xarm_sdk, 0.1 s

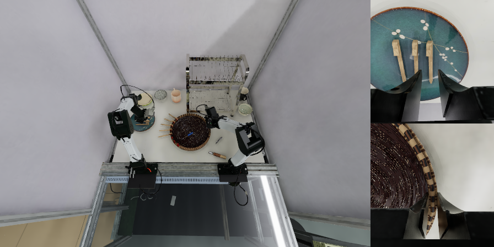R 327 -169 46, 52 10 -85, 21 -98 1, 14. L 361 360 67, -1 -29 -96, -100 -4 2, 28. Camera -190 -4 979, 50 2 -87, 1 -100 -2
right.set_servo_cartesian([327.3, -169.3, 46.0, 179.4, -32.2, 12.5])
right.set_gripper_position(134)
left.set_servo_cartesian([361.0, 360.1, 67.5, 178.5, -16.7, -87.3])
left.set_gripper_position(263)

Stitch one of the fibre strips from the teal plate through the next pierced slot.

right.set_servo_cartesian([323.5, -175.1, 43.3, 177.9, -30.9, 13.2])
right.set_gripper_position(0)
left.set_servo_cartesian([361.0, 359.0, 46.3, 178.8, -16.1, -87.6])
left.set_gripper_position(252)
